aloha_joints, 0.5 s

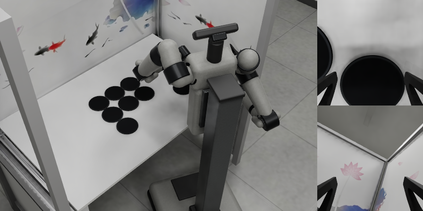R joints 54 28 11 -140 -3 -77 -3, 253 -161 362, 35 35 87, 8 -94 34, 90. L joints -34 14 -66 -94 11 66 -26, 434 -70 44, 7 -26 -96, -97 -24 0, 89. Torso joints 640. Base. Camera -1100 603 1573, 66 -22 -72, -31 -95 0
[-0.597, 0.246, -1.147, -1.633, 0.185, 1.151, -0.452, 0.99, 0.943, 0.497, 0.197, -2.440, -0.049, -1.352, -0.046, 1.00, 0.640, 0.000, 0.000, 0.000]

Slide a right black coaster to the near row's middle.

[-0.563, 0.184, -1.147, -1.538, 0.151, 1.091, -0.453, 0.99, 0.943, 0.497, 0.197, -2.440, -0.049, -1.352, -0.046, 0.99, 0.640, 0.000, 0.000, 0.001]
